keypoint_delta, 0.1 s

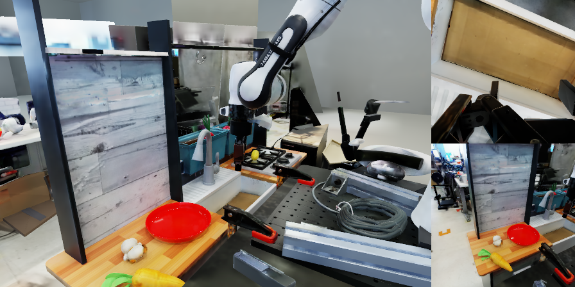R 83 345 867, -2 100 -3, -20 -3 -98, 69. Camera 440, 0 29 96, 100 0 0

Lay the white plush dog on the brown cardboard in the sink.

R485493463508497500500502511
